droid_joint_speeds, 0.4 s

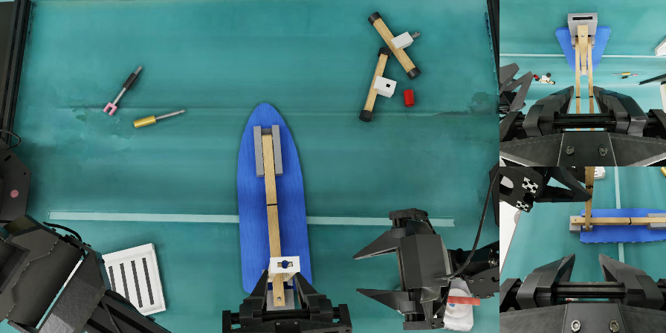R joints 35 -8 60 -106 24 128, -121 -145 88, -5 76 -65, 100 5 -1, 35. L joints -29 55 -53 41 111 64, -136 -28 121, 72 4 -69, -6 100 0, 30. Camera -164 5 799, 27 1 -96, 0 -100 -1

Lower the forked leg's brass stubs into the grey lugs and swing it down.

[0.00, 0.00, 0.00, 0.00, 0.00, 0.00, 0.36, 0.27, -0.52, 0.70, -0.56, -0.60, 0.00, 1.00]
